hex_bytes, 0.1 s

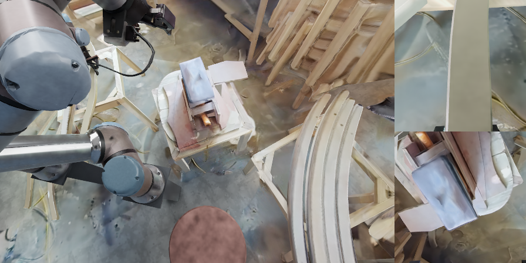R -151 338 442, 11 87 48, -98 1 22, 88. L -735 846 767, 1 95 -32, -98 -6 -21, 43. Camera 1264, -9 92 38, 99 10 0

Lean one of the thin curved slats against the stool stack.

80080080080080080000081F8077C5800800800F83
